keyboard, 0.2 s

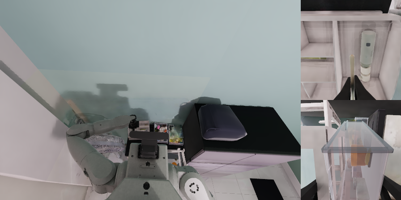R 237 1244 126, 26 -2 97, 5 100 1, 71. L -137 1154 545, -1 100 9, -100 0 -7, 5. Camera 1315, 2 78 62, 100 -2 0

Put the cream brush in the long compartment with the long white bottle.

R> x41 L> d5 f23 s4 l1 x5
